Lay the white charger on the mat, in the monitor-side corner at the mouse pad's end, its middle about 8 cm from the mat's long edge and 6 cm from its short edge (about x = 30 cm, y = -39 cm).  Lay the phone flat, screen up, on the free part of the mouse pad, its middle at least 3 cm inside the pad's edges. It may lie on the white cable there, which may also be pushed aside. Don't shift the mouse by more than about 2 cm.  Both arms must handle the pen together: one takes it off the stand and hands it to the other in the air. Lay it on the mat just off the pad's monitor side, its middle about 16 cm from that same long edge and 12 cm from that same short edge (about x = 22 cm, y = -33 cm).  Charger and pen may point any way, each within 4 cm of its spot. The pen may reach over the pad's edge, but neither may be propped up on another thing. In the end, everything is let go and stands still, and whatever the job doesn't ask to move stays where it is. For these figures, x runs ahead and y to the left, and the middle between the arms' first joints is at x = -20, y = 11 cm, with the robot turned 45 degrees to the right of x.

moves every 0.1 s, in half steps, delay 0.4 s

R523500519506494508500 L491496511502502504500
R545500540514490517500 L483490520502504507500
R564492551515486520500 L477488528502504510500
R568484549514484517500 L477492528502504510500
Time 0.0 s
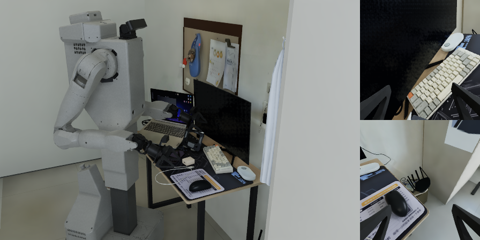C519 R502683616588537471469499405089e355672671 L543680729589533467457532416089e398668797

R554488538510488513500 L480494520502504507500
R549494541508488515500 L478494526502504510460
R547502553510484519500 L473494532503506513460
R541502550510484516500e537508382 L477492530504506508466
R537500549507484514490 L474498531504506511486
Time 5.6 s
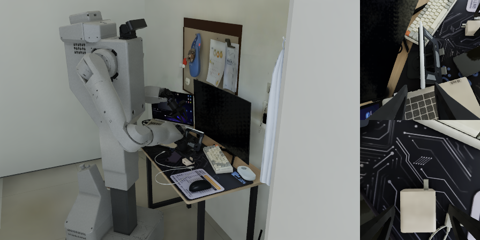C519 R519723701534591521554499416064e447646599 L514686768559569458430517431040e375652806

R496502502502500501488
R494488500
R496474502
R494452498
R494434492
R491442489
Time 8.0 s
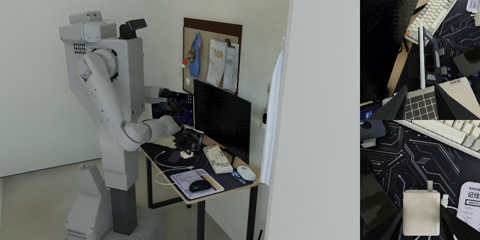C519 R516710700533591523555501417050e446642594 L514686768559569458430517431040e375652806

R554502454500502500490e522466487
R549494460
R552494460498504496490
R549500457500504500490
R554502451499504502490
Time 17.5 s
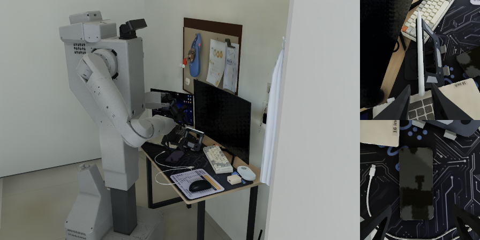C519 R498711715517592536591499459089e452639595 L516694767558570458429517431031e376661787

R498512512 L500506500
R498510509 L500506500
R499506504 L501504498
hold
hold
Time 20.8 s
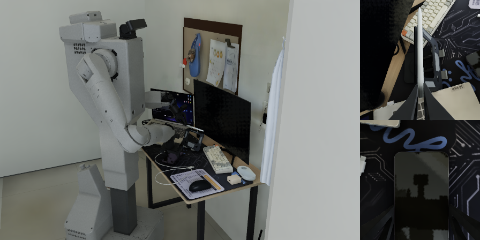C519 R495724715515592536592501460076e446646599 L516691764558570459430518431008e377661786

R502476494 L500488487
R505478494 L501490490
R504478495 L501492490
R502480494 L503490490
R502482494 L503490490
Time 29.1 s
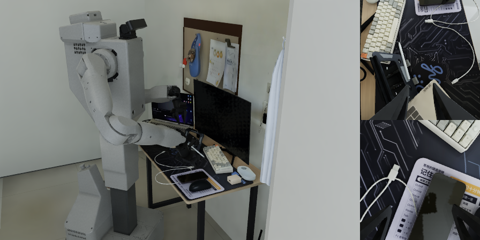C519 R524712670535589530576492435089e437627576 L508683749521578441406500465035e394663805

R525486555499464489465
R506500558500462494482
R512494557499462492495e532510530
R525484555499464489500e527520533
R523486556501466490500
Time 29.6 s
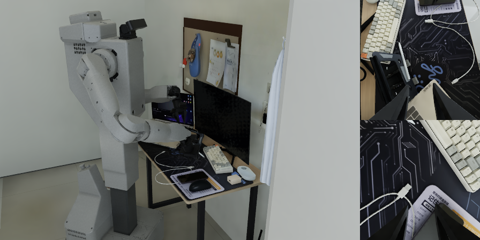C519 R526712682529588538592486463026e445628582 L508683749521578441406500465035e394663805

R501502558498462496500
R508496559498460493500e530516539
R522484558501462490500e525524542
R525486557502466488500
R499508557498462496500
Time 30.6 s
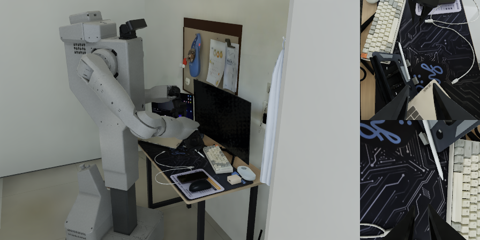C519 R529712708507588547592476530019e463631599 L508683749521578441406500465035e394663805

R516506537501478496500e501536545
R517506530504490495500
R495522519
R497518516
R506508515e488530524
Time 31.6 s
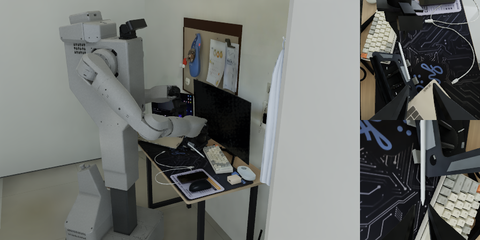C519 R538713722502587549579468553019e468640615 L508683749521578441406500465035e394663805

Re493510505
Re493508505
hold
R496502502
hold
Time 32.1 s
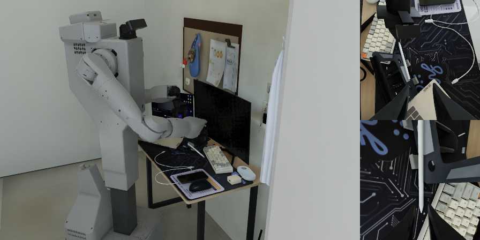C519 R537716724501588548579470553019e467642618 L508683749521578441406500465035e394663805

hold
hold
hold
hold
hold
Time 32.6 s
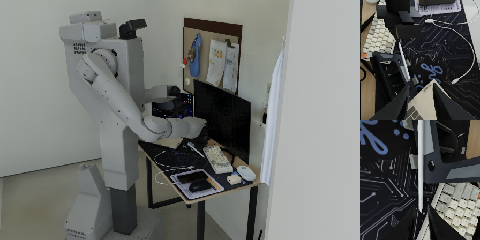C519 R537716725501587549579470554019e466643619 L508683749521578441406500465035e394663805

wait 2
R498518512
R496538520500500503500
R495540527
R492536528
R497522519e489522522
R500514513e489520517
R498514509
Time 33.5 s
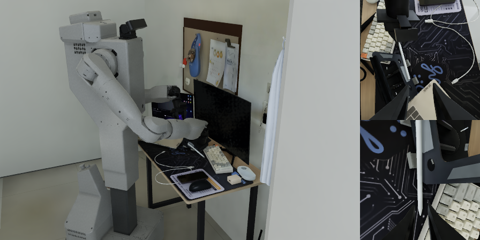C519 R537720726500587549579471553019e466645621 L508683749521578441406500465035e394663805

R496516507
R499508504
R500502506
R502500504501500498481
R500498503501500498481
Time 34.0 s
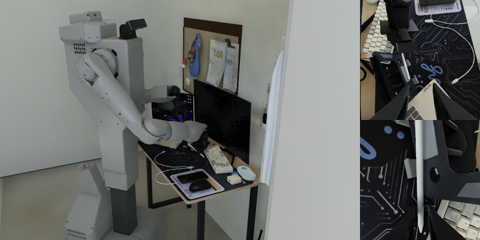C519 R536725730499587549580471553019e465649626 L508683749521578441406500465035e394663805

R502500501501500498493
R500500500498502499493
R502500501498500499493
R500488497
R496474492
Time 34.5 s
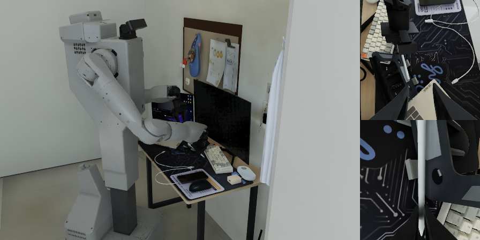C519 R536726730499587549579471553008e465649626 L508683749521578441406500465035e394663805

R491452479
R487438466
R498436456
R499444460e488488456
R498470477e488496477
R498490493
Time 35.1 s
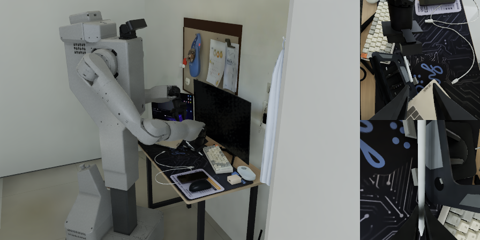C519 R532719729499587549579471555008e464648623 L508683749521578441406500465035e394663805

R493504502
R496502502
hold
hold
hold
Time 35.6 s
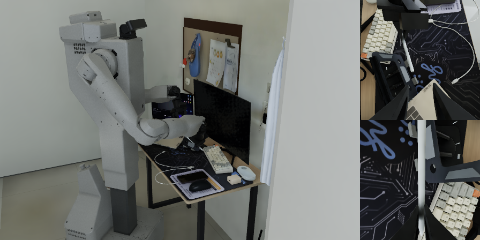C519 R533711723500587549579470554008e462645615 L508683749521578441406500465035e394663805

R501486474501502498493 L508502481
R498474449501504496493 L515504460
R502472426502510486493 L521506444
R507476414501516477493 L526504444500498500500
R502482429501514480493 L524504455
R503486432503512481493 L526504454e535528461
R504488433502514478493 L527506447503498500500e536530451
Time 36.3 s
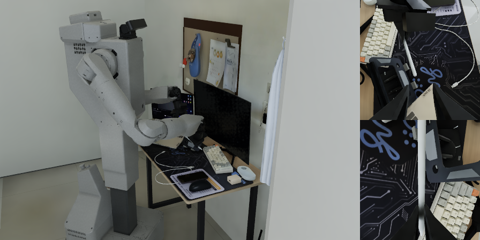C519 R532707718504586550579466552008e458644610 L510684742521578441406499466035e397666803

R499490442503512481493 L522504446
R504494433503514481493 L523502441
R508494426502514478493 L526508444
R507498433501512483493e443502465 L524510452e525522442
R505500431501514483493e440504468 L525506448e522524430
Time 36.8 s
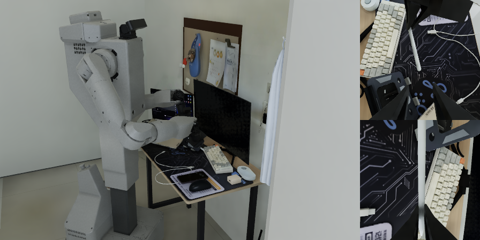C519 R535702703526583550576451542008e448642596 L515685731522579443406500465035e405671796

R507500433502514478493 L526508438
R499504442501512483493 L521508444499500502500
R500506448500510487493 L522508458e518514442
R503500459502508488493 L521510466e508512434
R506498465502506488493 L516508459
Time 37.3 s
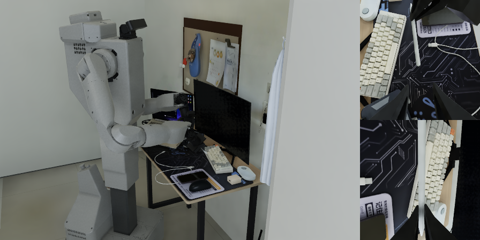C519 R539700686549573547569434531008e435641586 L521688716521579442406499465035e412676783

R503498474502506491493 L508506462
R500500482 L508506481e501504462
R499500492 L509506486503498500500e496502458
L505502481
L504502480
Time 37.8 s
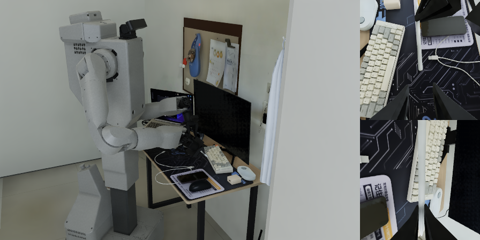C519 R540700676558568544564428527008e427641582 L524690707521579442407499464035e415679772

L504504485
L506506487
L506506487e502500476
L505504491e500500479
L501500493
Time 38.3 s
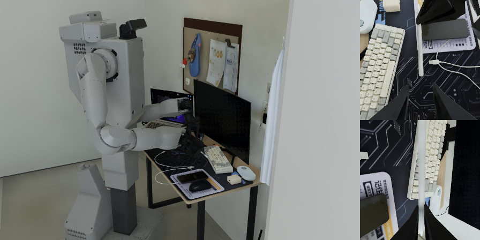C519 R540700674560567544564427526008e426641581 L527691704522580444407500464035e416679765

hold
hold
hold
L503514490500500500494
L507524485500500500494
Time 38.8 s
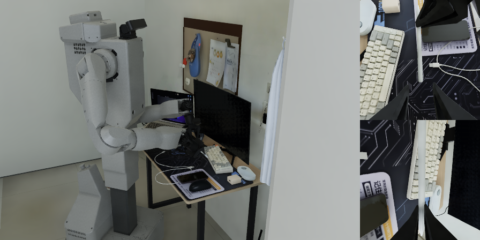C519 R540700674560567544564427525008e426641581 L527692702522580444407500463035e416680762

L509526484
L504518483
L503514484
L503512487
L503512487
L502506488
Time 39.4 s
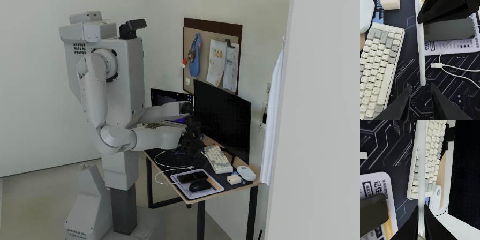C519 R540700674560567544564427525008e426641581 L528696701522580445407500463029e416680761

L503508490
L503510490
L503508490
L499504492500498500470
L501500493500498500470
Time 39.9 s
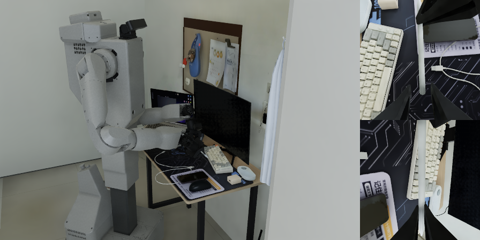C519 R540700674560567544564427525008e426641581 L529699698522580444407500463029e416680759

L500498494500500500485
L501498498500500500492
L501500498500500500492
L501500498500500500492
hold
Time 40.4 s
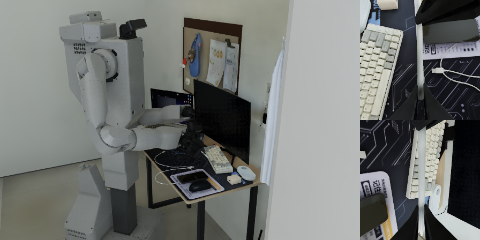C519 R540700674560567543563427525008e426641581 L530701697522580444407500463008e416680758

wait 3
R500500500498500499529
R499500502498500499529
R500500500500500500523
R503500497500502500505
R503500497
hold
hold
R486484488
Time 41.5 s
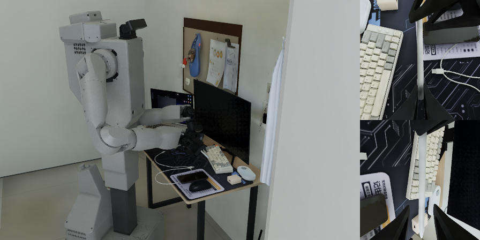C519 R540700675560567544563427526035e425640581 L530700697522580444407500463008e417680758

R472468477
R459456465
R458452457
R461458462
R461456465 L510506485501502496492
R460452464 L520512470504504493492
R463454469 L523512467504504493492
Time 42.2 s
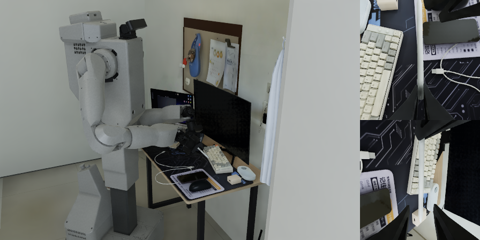C519 R533692670560567544563427526035e420636576 L530700697522580444407500463008e417680757

R469464469 L532512456503504490492
R472468474 L541520448506506487492
R481476482 L530516452505506491492e536504494
R492488491 L530516455505504491492e537502500
R498496496 L537524456507504488492
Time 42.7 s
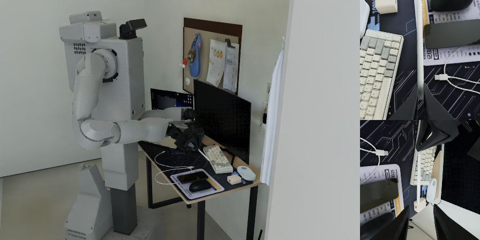C519 R523682663560567544563427526035e410628569 L534703692525581446407506465008e421680755

L531526466506504492492
L525530464502504494492
L528536463e532500493
L521536463e534500497
L513532475
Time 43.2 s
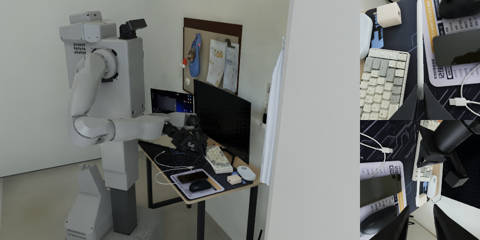C519 R520680661560567543563427526035e406625566 L541709681530581450406515469008e427680752

L514530493
L509530495
L502526491e514502512
L502516488e517502517
L505512497
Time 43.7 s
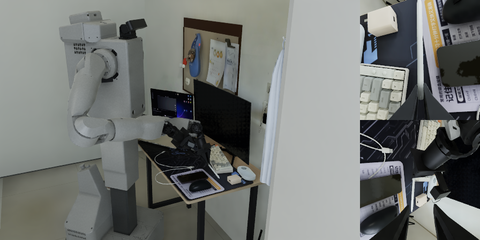C519 R520680661560567543563427526035e406625566 L547718674532581450406519471008e433680750

L507514504
L503514500
L501514498
L503514497e511500512
L503510497e513502516
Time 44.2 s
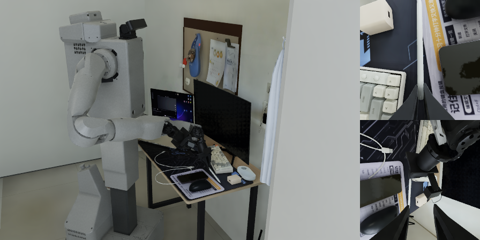C519 R520680661560567543563427526035e406625566 L547723671531581450406518471008e435680751

L503504503
L505500504
hold
hold
L500500500500500500514
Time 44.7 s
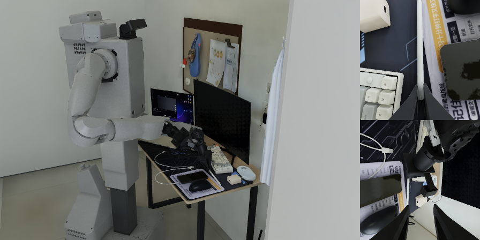C519 R520680661560567543563427526035e406625566 L548726672531581450406518471008e436680752

L500500500501500498512
L502500501501500498510
hold
hold
hold
L494484508
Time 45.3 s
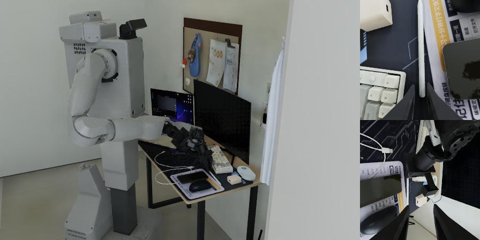C519 R520680661560567543563427526035e406625566 L548726672531581450406518471018e437680753

L490468515
L482442537
L474430556
L471424572502500501517
L471426578502500501517
L482438568501500498509
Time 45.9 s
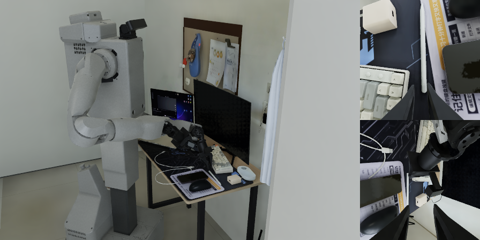C519 R520680661560567543563427526035e406625566 L547718674532580449406518471018e436681757

L485452555e473498517
L488480529e477500494
L490496502
L489502488
L495502496
